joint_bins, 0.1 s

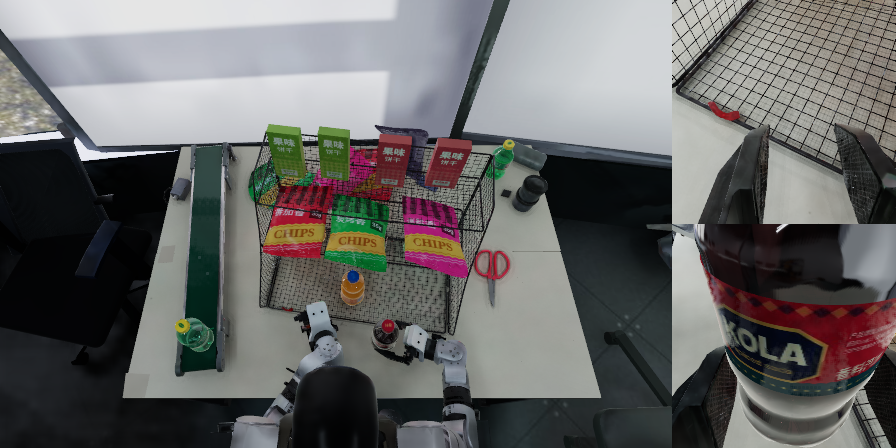R joints -10 -30 3 22 19 -17 75, 240 -100 76, 29 93 -22, 95 -30 -1, 61. L joints -16 -1 -29 -4 -31 30 64, 314 75 53, 77 31 -56, 33 -94 -6, 34. Camera -4 -15 1108, 48 3 -88, 2 -100 -2

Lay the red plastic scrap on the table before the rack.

128 128 128 128 128 128 128 64 125 128 130 131 124 127 135 100
